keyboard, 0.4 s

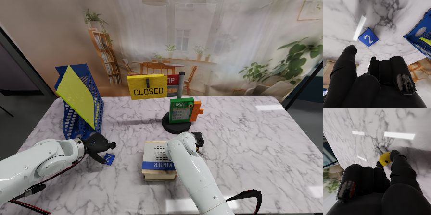R 174 669 334, 7 99 -8, -57 -3 -82, 40, tips 11 -110 202, 15 -165 200, -3 -121 122, 12 -123 89, 27 -118 103. L -268 639 298, 26 96 -13, 25 6 97, 57, tips -30 98 222, -29 166 205, -22 118 121, -8 119 114, 8 117 107. Camera 704, 0 73 68, 100 0 0

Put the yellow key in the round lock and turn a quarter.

R> d2 r20 w11 i2 q10 l1 x40 L> d17 r15 s11 k6 l10 z4
